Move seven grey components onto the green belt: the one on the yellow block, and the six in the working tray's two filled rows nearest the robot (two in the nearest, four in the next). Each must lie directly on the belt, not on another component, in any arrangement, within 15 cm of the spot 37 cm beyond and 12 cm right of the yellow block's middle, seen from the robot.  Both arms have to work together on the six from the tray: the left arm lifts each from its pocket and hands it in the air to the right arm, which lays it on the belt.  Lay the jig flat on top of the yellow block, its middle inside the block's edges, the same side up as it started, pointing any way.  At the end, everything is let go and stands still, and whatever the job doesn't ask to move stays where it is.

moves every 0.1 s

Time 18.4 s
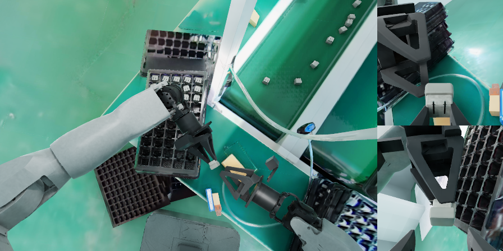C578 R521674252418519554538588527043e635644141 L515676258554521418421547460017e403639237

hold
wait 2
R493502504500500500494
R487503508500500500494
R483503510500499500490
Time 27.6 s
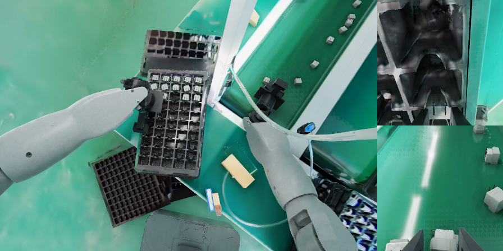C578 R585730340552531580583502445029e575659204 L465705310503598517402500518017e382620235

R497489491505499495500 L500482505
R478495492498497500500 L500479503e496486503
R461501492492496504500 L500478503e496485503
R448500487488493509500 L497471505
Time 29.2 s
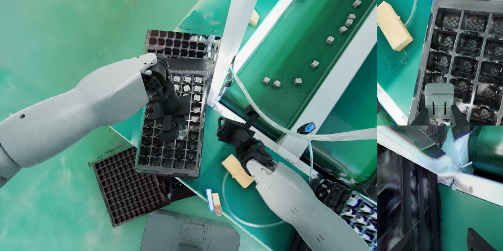C578 R527700293471568567584552483043e612658173 L494680282530584454405528489017e392615244

R487473453501489517500 L523496478481497490500
R489474452502488517500 L521496479481498490500
R491476452503489516500 L520496480481499489500
R496477454504489516500 L520496481481499488500
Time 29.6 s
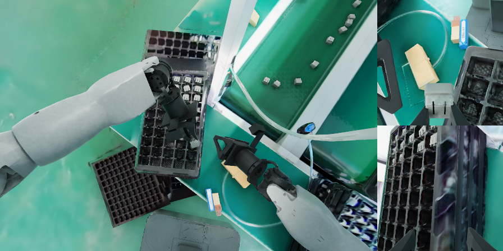C578 R520687275444553563569573500043e623654160 L503678273543562434410538477017e396620244

R497478455505489516500e528480466 L520497480481499488500
R502482458506490515500 L519497480482499489500
R505483461507491514500 L518497479483499488500e511526492
R505489467507493511500 L516497481485500489500e510526491
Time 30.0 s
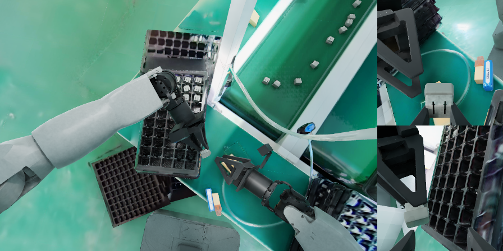C578 R519677260424531557549586518043e631647148 L510675265552536422418545466017e399627242

R506492473507494509500 L514499481487500491500
R506495481506496507500 L511502483491500494500
R505496486504497505500 L510501484494500495500
R503500492 L506499492497500497500
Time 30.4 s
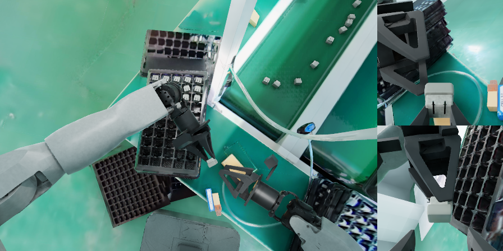C578 R521674253418519554538589527043e634644142 L514677259554522419421547460017e401633240

R502501496 L503498498
R501501499 L501498500
L501498501
L501497502
L500498501
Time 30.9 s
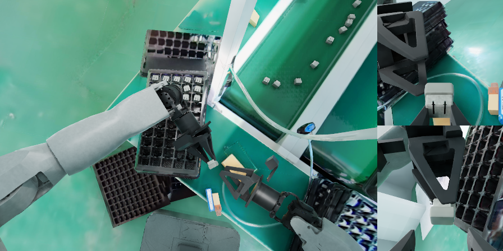C578 R521674252418519554538589527043e635644142 L514677258554521419421547460017e402634240

hold
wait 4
R493502504500500500494
R487503508500500500494
R482502510500500501490
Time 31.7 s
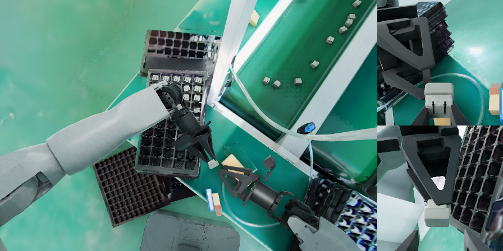C578 R519675253418520554539588526036e633645143 L514676258554521419421547460017e402634240

R481503510500500501494
R485501509
R489500507
R493500505
